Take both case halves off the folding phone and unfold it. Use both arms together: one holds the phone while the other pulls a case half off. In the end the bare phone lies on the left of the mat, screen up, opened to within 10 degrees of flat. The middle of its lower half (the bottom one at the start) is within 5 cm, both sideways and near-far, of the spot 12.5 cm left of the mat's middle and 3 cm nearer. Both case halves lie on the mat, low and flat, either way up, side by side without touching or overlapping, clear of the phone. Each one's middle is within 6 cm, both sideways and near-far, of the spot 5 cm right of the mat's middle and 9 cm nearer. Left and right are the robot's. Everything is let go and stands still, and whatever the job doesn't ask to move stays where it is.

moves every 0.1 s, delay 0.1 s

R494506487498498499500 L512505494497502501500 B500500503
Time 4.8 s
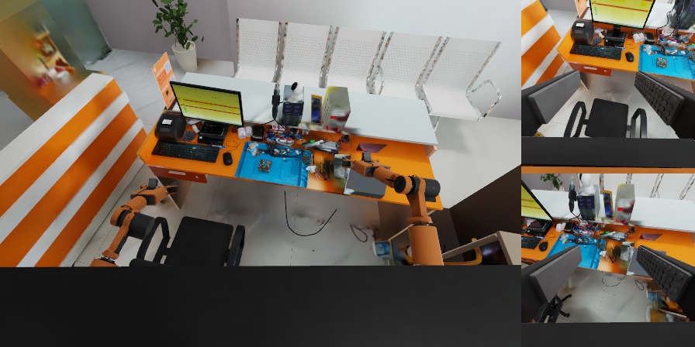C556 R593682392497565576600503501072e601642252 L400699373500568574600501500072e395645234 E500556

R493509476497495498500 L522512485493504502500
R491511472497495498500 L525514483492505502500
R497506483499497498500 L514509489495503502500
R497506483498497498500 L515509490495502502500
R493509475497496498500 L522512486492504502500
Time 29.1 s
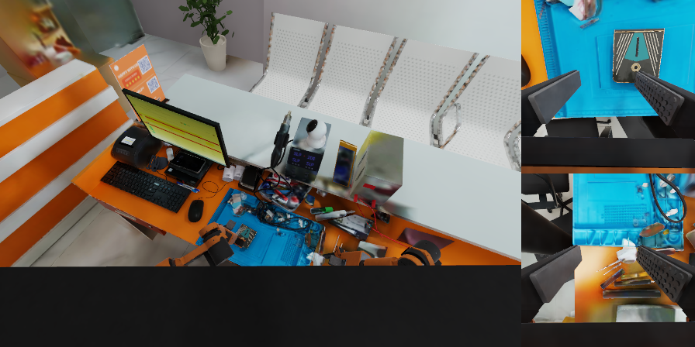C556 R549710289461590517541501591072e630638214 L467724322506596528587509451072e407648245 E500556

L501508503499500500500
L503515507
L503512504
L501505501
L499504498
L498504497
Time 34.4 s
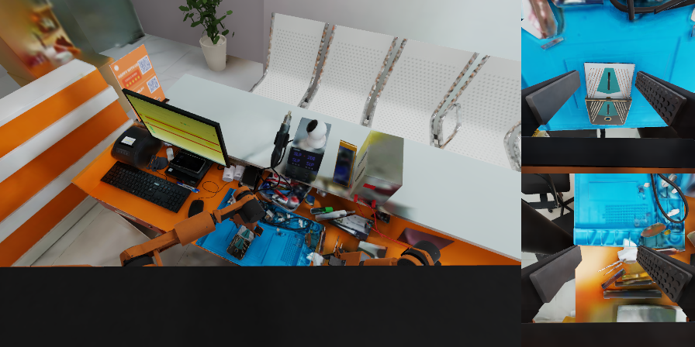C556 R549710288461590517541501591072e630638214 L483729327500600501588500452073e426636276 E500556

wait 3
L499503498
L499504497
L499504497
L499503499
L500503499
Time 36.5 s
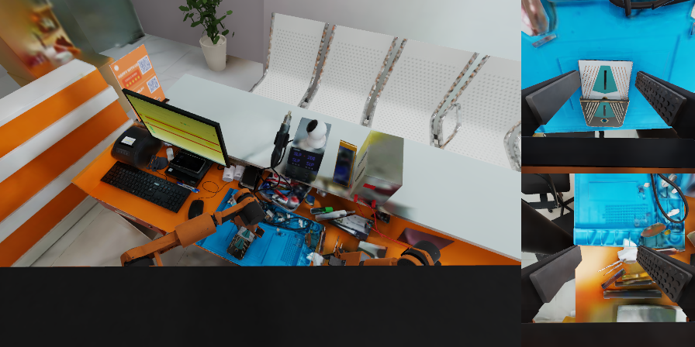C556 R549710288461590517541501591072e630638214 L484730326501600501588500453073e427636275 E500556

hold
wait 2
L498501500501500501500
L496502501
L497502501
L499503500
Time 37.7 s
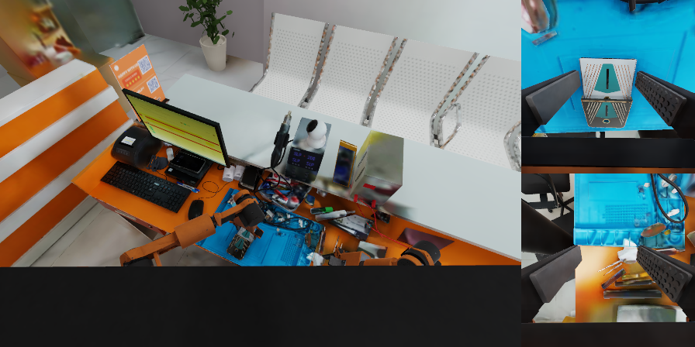C556 R549710288461590517541501591072e630638214 L483732326500600501588501452073e426636275 E500556

L500502500
hold
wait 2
L500501500500501500494
L500500501500501500494
L500500500500500500489
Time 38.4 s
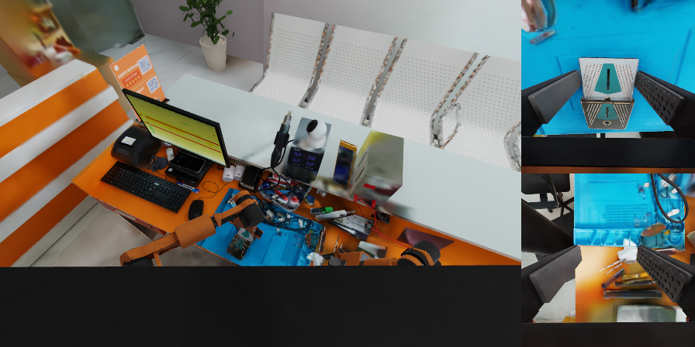C556 R549710288461590517541501591072e630638214 L483732326500600501588501452070e426636275 E500556

L500500500500500500489
L500501500500500500494
L500501500500500500494
L505501494499493500494
L510501488499485500504
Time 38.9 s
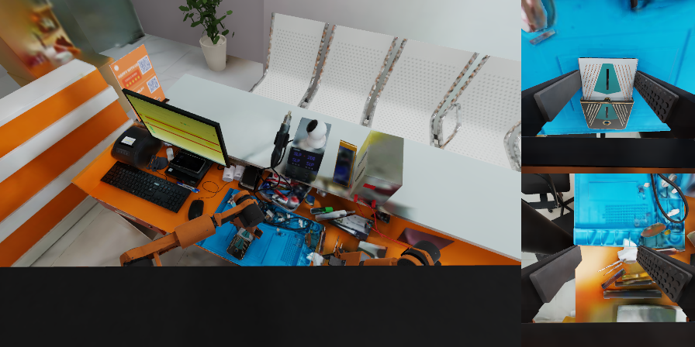C556 R549710288461590517541501591072e630638214 L483732326499600501590501456069e427636274 E500556

L512501488500483500500
L512501490500483500500
L510501492500483500500
L510501492500483500500e505500498
L509500492500483500500e502500500
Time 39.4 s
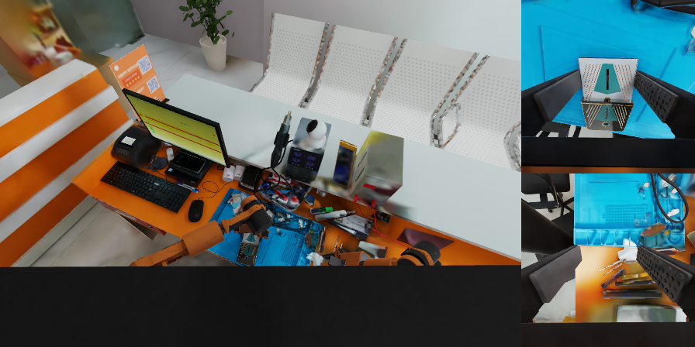C556 R549710288461590517541501591072e630638214 L489732321499600501599501489070e433637269 E500556

L507500494500483500500
L505501495500483500500
L504501495500483500500
L504500496500483500500
L502501496500483500500e497501501
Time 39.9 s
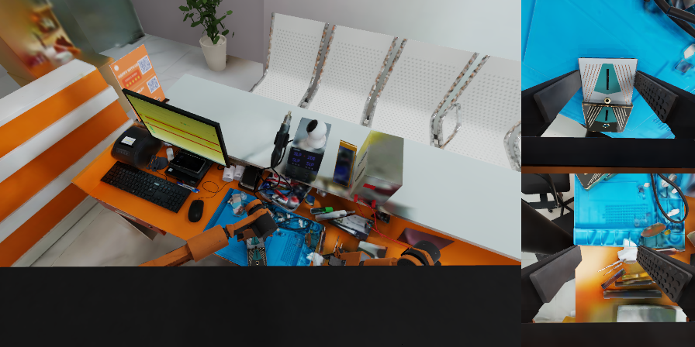C556 R549710288461590517541501591072e628639215 L492732318499600501597501522070e435637267 E500556

R490504505499500498500 L501501497500482500500e494501504
R479509509498499496500 L501500498500483500500
R473509512499499496500 L498501498500483500500
R474509512499500496500 L498500499500483500500
R473509511498500497500 L498501498500483500500e495502501
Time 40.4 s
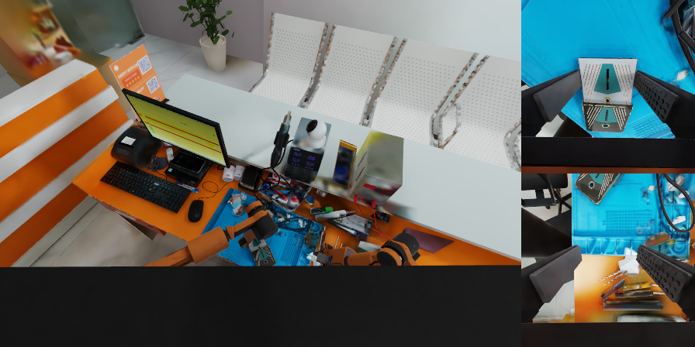C556 R539714292466593514540500592072e618644222 L491732317499600501584500554070e435638266 E500556

R474509511498500497500 L498501498500483500500e492502503
R474508512499500496500 L498500499500483500500
R474509512499500496500 L498501498500482500500
R474510511499500497500 L499501498500483500500
R477510510499500497500 L499501498500484500500e495502501
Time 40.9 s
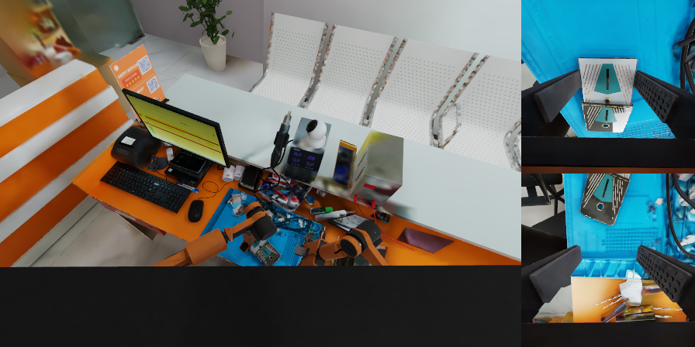C556 R526719298473596512540500592072e603648232 L491732317499600501561500579070e434638264 E500556

R486505506 L499501498500490500500e491501507
R489505505 L499500499500492500500
R488508506 L499500499500489500500
R488507505499500499500 L499501498500490500500
R492503503 L500501499500494500500e494501505
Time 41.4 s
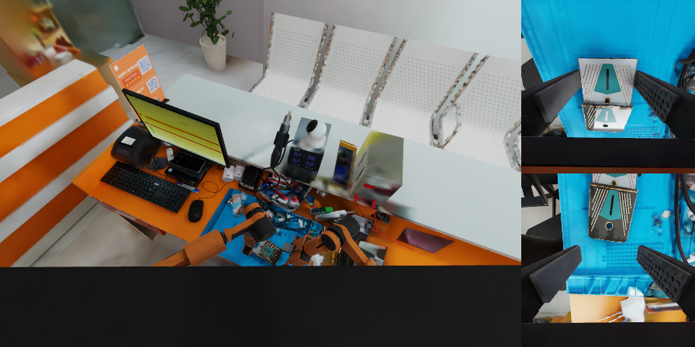C556 R519723301475596510540501592072e595649237 L491732316500600501543499590070e433639264 E500556

R494503503 Le492500508
R494505503
R494504502
R495503502
R496503502
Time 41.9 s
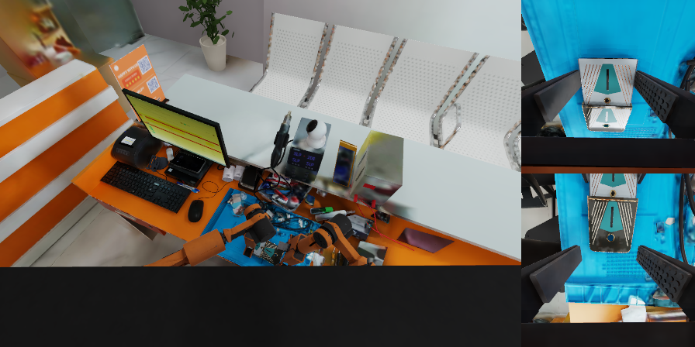C556 R516724302476597510540501592072e591649239 L491732314500600499541500591070e432639265 E500556

R496503502
R496503502 Le495500505
R496503502 Le495500505
R498502501
hold
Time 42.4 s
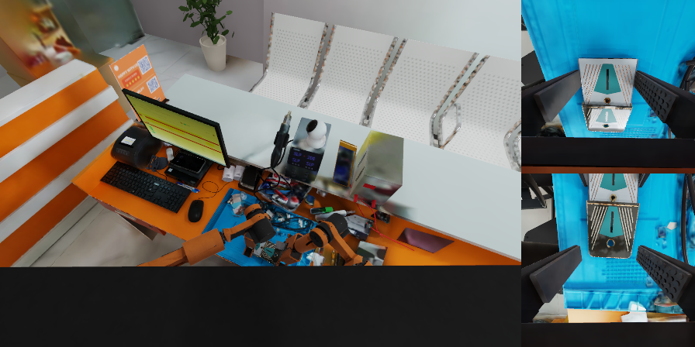C556 R514726302476597510540501592072e589649240 L491732314500600500541500591070e432639266 E500556

hold
hold
R497503502500502500473
R494505504500503500473
R493505505500503500481
R494505505500504499500
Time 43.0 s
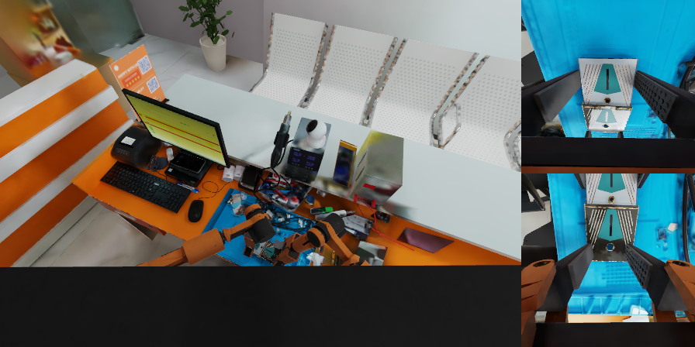C556 R512727304476597511544501590042e588649241 L491732314500600500541500591070e431639267 E500556

R496506503
R499506500
R502505499
R503504498
R505504498
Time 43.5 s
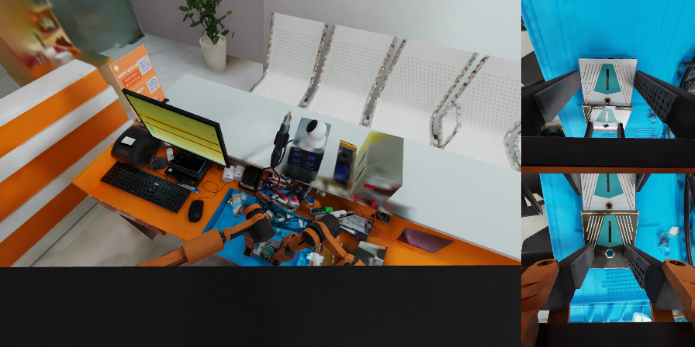C556 R511729305476596512546501589043e586649241 L491732314500600500541500591070e431639267 E500556

R506504498
R508503496500499500500
R510503496500498500500
R511503496500498500500
R510503495500498499500
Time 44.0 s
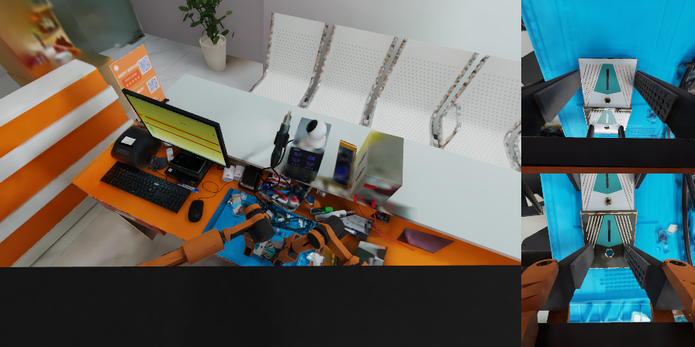C556 R513729304474596513544500590044e589649239 L491732314500600500541500591070e431639267 E500556

R510503494500497499500
R510502495500497499500
R507502497
R502502498
R501498499
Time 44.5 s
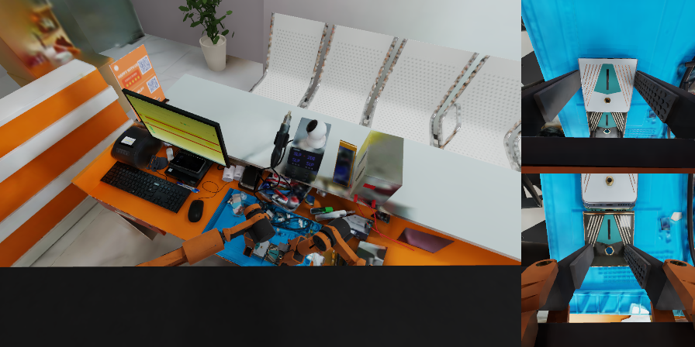C556 R517729303475596512542500591044e592649238 L491732314500600500541500591070e431639267 E500556

R501493500
R496489502
R490486505
R485492506501500503500
R485498507502500505500
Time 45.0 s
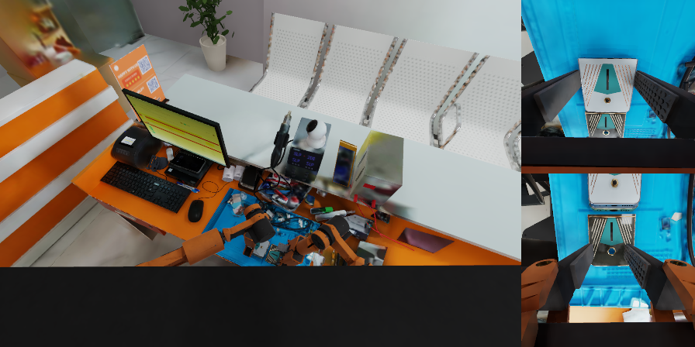C556 R514726303475596511541500591044e591649239 L491732314500600500541500591070e431639267 E500556

R487500505502500505500
R493500503
R494500503501500502500
R493500503
R494500503501500502500
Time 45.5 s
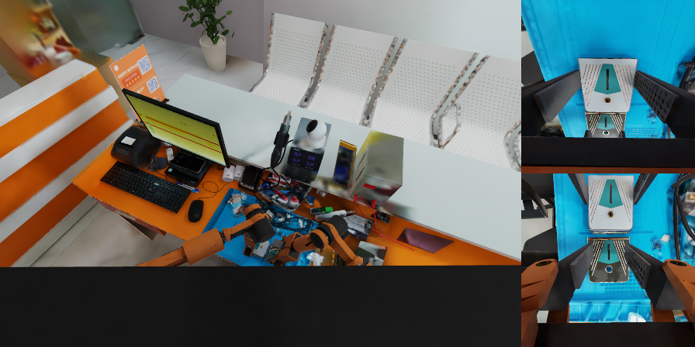C556 R510725305470594514541500591044e590649239 L491732314500600500541500591070e431639267 E500556

R495500502
R496501502501500502500
R495500502
R495500502500499502500
R496500502
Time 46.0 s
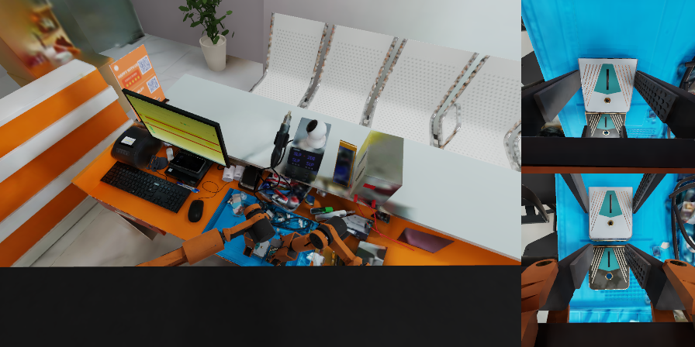C556 R507725306466593514540500591044e590649239 L491732314500600500541500591070e431639267 E500556

hold
hold
hold
hold
R492500497507500503490 L499500500
R484500495514499507490 L498500501
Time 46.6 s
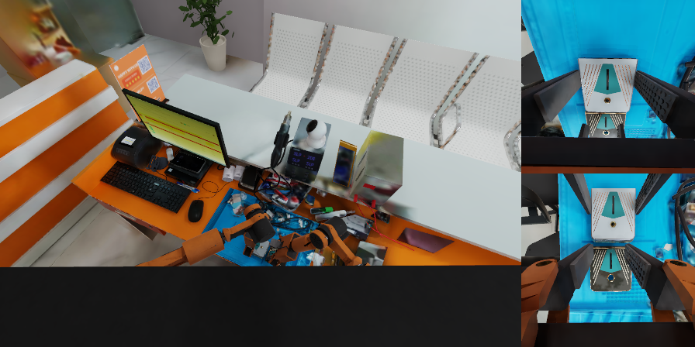C556 R506725307465592517541499591043e590649237 L491732315500600500541500591070e431639267 E500556

R483502491514498508481
R484502489514498507489
R483500491514498507482
R483500492514497508489
R483500492515498508482
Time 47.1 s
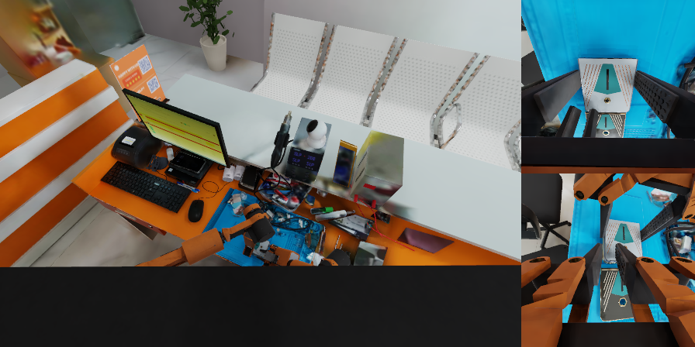C556 R495723304449576541539478589010e596648222 L491732315500600500541500591070e431639267 E500556

R484500493515498508490
R491507495508499504500
R499512501
R503509504
R502504505
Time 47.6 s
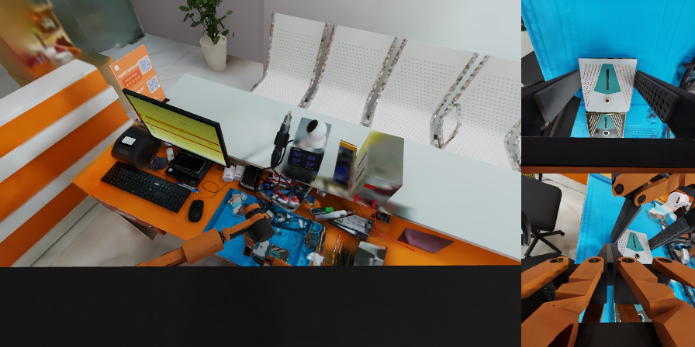C556 R492727301444567549540469586000e598648216 L491732315500600500541500591070e431639267 E500556

R501502504
R501501503
R501502501
R500504501
R501505499
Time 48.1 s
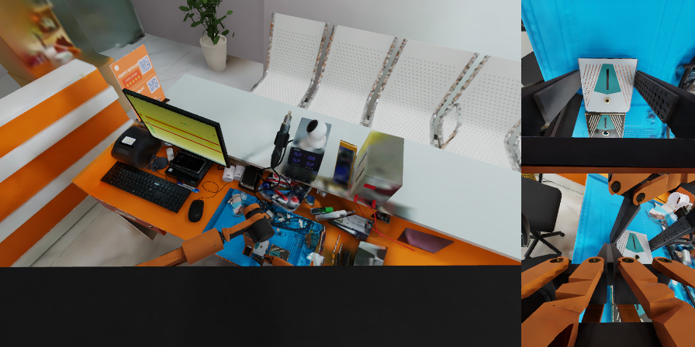C556 R491728302444566549540469587000e598648218 L491732315500600500541500591070e431639267 E500556

R502505496
R501503497 L501499500
R501502499 L501497500
L500496500
L499496500
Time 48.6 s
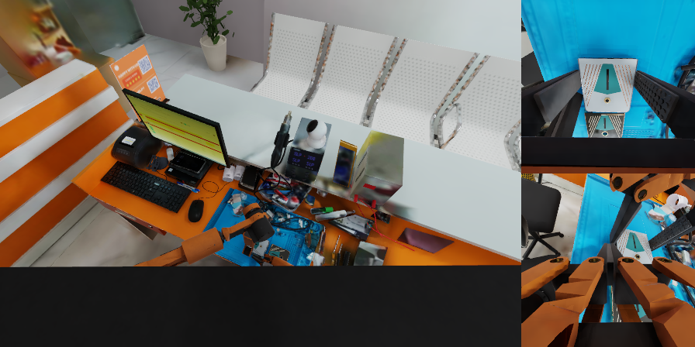C556 R491728302443565550540469586000e598648218 L490731315500600500541500591070e430639267 E500556

L499497499
L500497499
L497496502499500496500
L494497503497500493500
R501502500 L491497504495500489500
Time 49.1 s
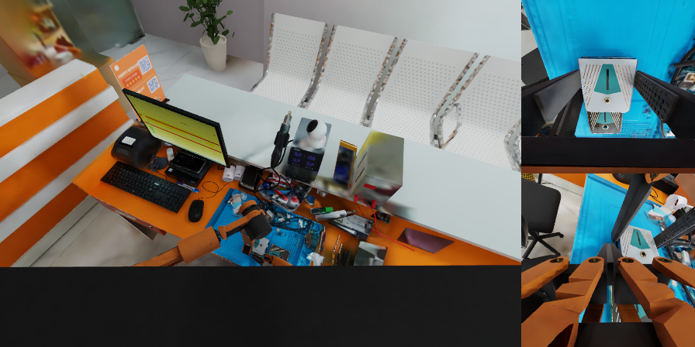C556 R491728302443565550540469586000e598648218 L491729315506600498541499591070e425640267 E500556

L487497506493500485500
L482498508492500484500e457503510
L481497508492500484500e457500512
L479497510493500484500
L478498511493499484500
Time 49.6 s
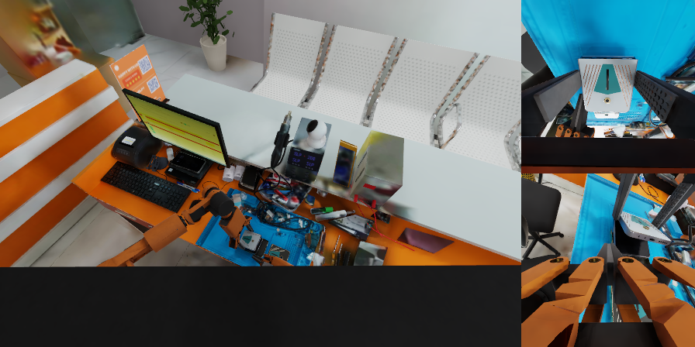C556 R491728302443565550540469586000e598648218 L482727319536592484542499591070e408640271 E500556

L479498510492499484500
L479497509492499484500
L480497510492499484500
L481498510492499484500
R498494500 L483499510492499484500
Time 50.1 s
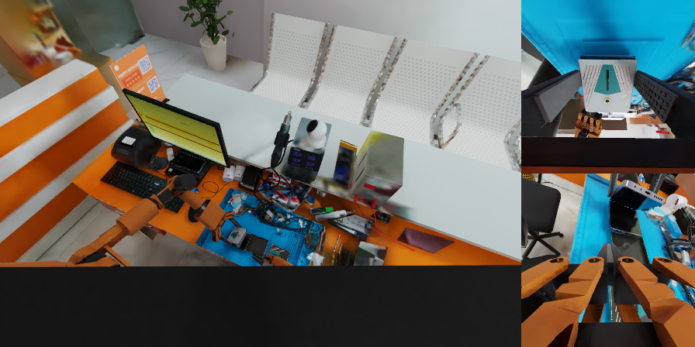C556 R491728303443565550540469586000e599649219 L471727322561574471543500590070e398635281 E500556

R497486501 L486498510492499484500
R491490509496499503514 L489498508492498485500
R485496518493499507511 L492495507495495488500
R490499514496500505510 L497498506497498493500
R497500505 L498504502496502496500
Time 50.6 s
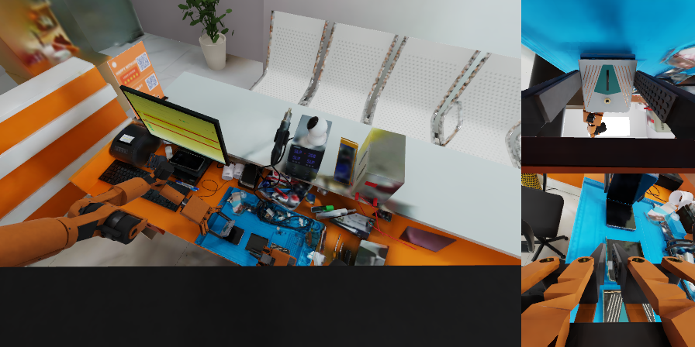C556 R490724312441566545541477588010e601653229 L465725329577555467540500592070e401623304 E500556

R492500508497500503513 L500504501497502498500
R486500516493499506513 L500503502
R484498519493499507520 L500502500
R486495518495500506514
R489496514496500505509
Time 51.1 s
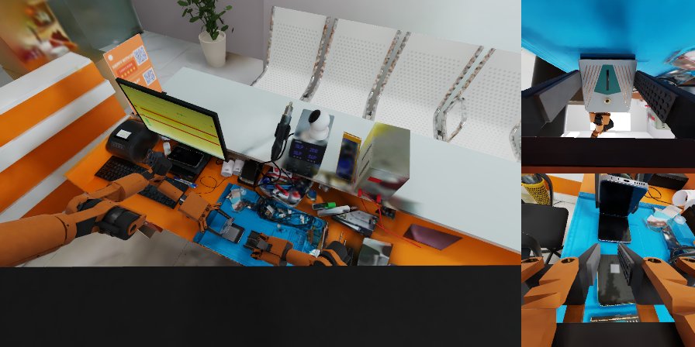C556 R489715313435565538541489590032e606649235 L470716325578552464541501591070e404619299 E500556

R494498507498499503500
R495499505498499502513
R494499507498500503513
R494498507498500503509
R495499505
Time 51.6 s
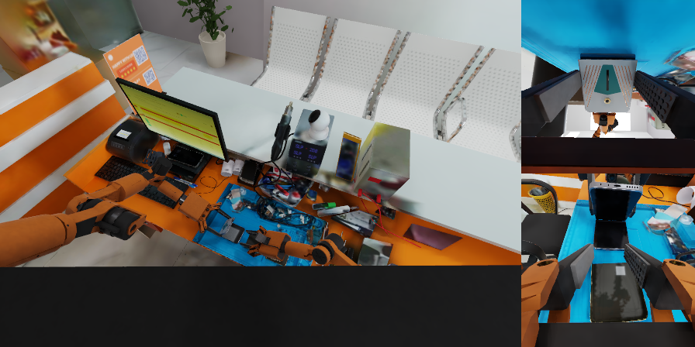C556 R486714316431564534541496591044e605649242 L470716325578552464541501591070e404619299 E500556

R495499504499500501500
R495499503499500502500
R496499504499500502500
R496499504498500502500
R497498503
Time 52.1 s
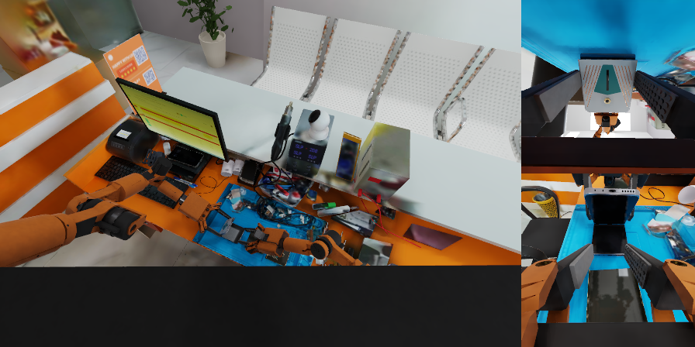C556 R484714318429563532541500591044e605649245 L470716325578552464541501591070e404619299 E500556

R498499501
hold
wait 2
R492501504 L500501500500500500490
R484503508
R481503508
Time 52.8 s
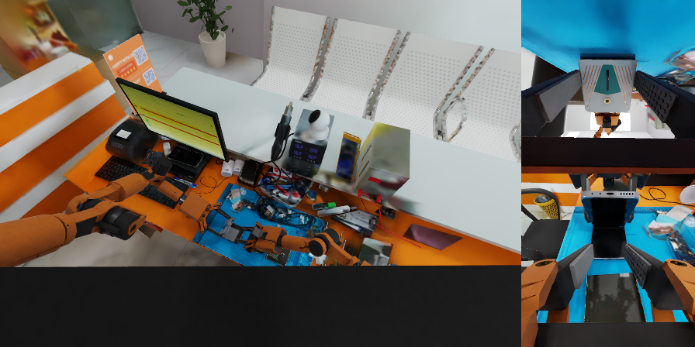C556 R481715320429563532541500591044e602648248 L470716325578552464541501591069e404619299 E500556

R481504508
R487505506 L500501500500500500514
R493506503
R498507501
R501507499
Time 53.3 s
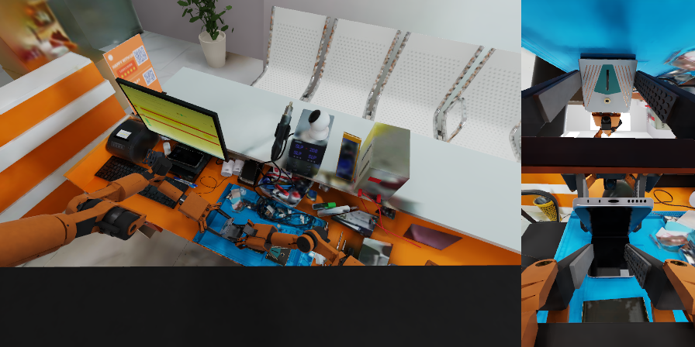C556 R475717322429563532541500591044e595648251 L470716325578552464541501591070e404618300 E500556

R501504499 L495497502
Re495502494 L490494505
Re493494495 L488490505505506501500
L488486505510511502500
L490483506511513502500
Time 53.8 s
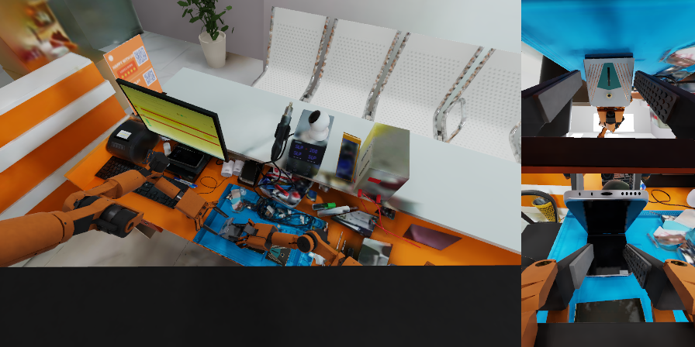C556 R473720325428561533542500591044e593650252 L464714329574556462549495587070e401620302 E500556

R499498500e498504497 L491485504510513503500e479530473
R500503501e498508495 L493488503511513503500e480533473
R500507500 L493494498512514502500
R500502500 L496494500510513502500
L498494499510512503500
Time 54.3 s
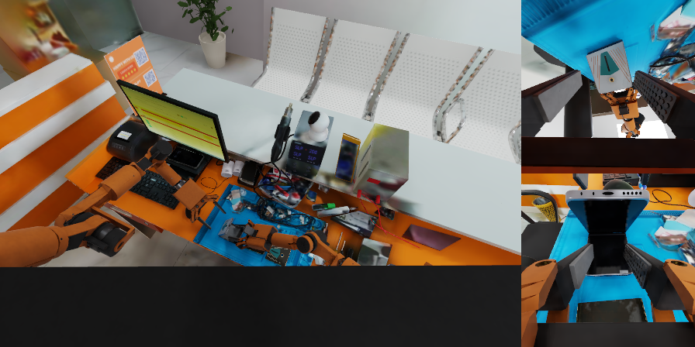C556 R473721325428562533542500591045e592650252 L461708331561567457569481570070e396626296 E500556

L499494500510512503500
L499496499510513502500
L500495500510513502500
L500495500510513502500
L500495499510512502500
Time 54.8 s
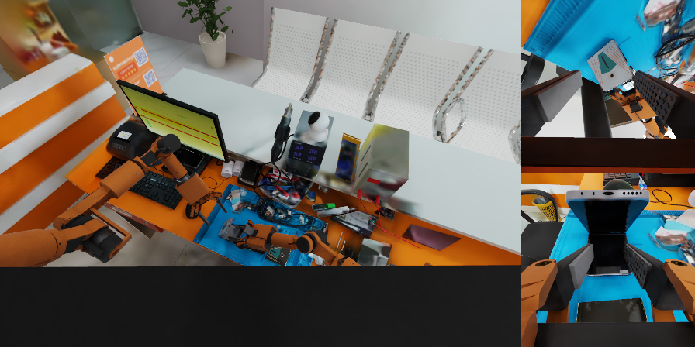C556 R473721325429562533541500591045e592650252 L461705331547578459584473547070e395626295 E500556

L499495499510512503500
L499496499510513503500
L501495500511513502500
L502496499510512502500
L502498499510512502500
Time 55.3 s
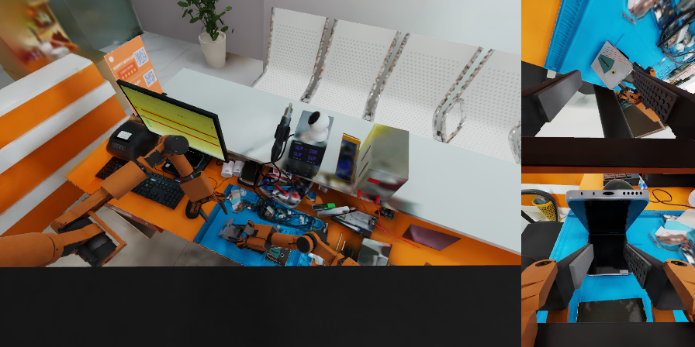C556 R473721325429562533541500591045e592650252 L461702331534587465594471520070e394627294 E500556

L504500498510513502496
L506501497510512503500
L508502496510512503492
L509503495510513502494
L510503495510512502491
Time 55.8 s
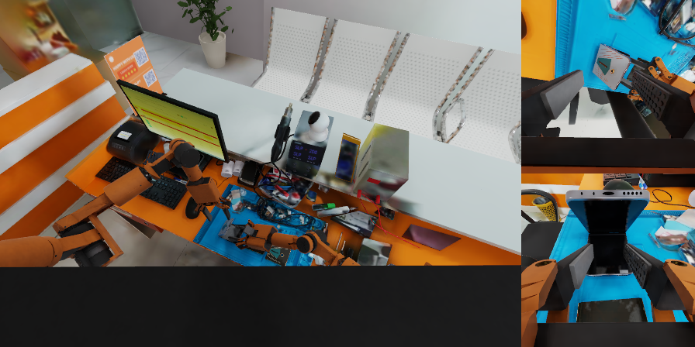C556 R473721325429562533541500591045e592650252 L464702329522595476596475491062e394629292 E500556

L510504496510512502495e510509491
L509505496509512502491e512511489
L509505495509511503494
L508506496508510503491
L507507497507509502495
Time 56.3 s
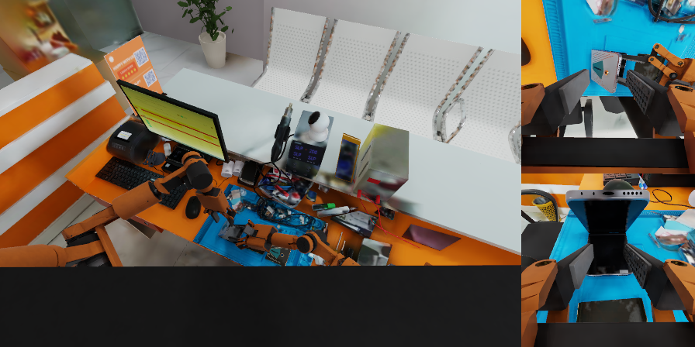C556 R473721325429562533541500591045e592650252 L468705327513599489593484467050e398633288 E500556

L505509498506507502500e514514483
L503512499504505502500e517516479
L502514498502502502500
L500514499502501502500
L493505502501500501488e505507490
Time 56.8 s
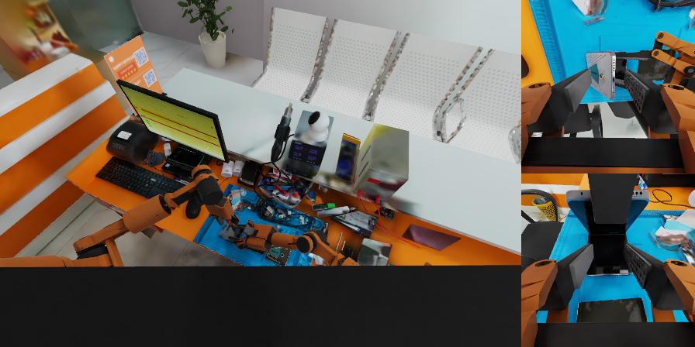C556 R473721325429562533541500591045e592650252 L470710327509600496590490458047e402637283 E500556

L488496505500500500488e502506491
L485496507499500498483
L484497507498500497492
L483500508497500494493
L483502508497500492500
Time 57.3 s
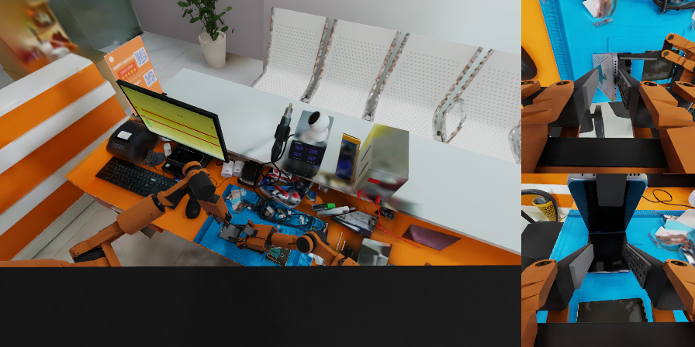C556 R473721325429562533541500591045e592650252 L464709329515599493589483458026e398638281 E500556

L482505508496499490500
L482507508494499489500
L484510507494499488500
L486511507494500488500
L488512506495500490500
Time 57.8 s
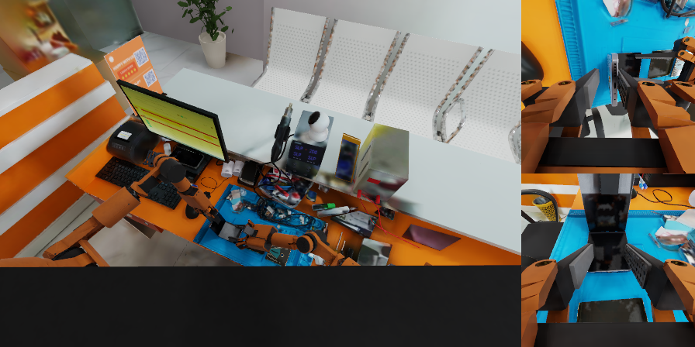C556 R473721325429562533541500591045e592650252 L455713333535592483583461460025e388636280 E500556

L491512506496499491500
L492514504496499493508
L494513503498499496508
L497508501499499498506
L498506501
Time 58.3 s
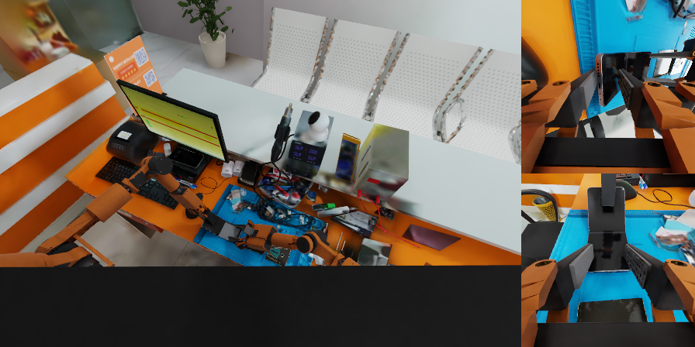C556 R473721325429562533541500591045e592650252 L451719335545587479579451464031e386634282 E500556

L499506501
L497505501
L495503502
L497502502
L497501502
